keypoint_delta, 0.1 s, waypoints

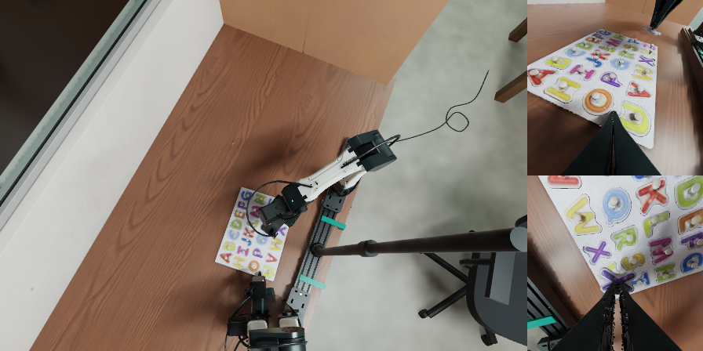R 66 1040 161, -14 99 -7, -79 -7 60, 8. L -8 1097 -47, 0 47 88, 99 -13 7, 0. Camera 1115, 0 96 29, 100 0 0

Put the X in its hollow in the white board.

R493515473511501514518503497 L499505496506525486506526486
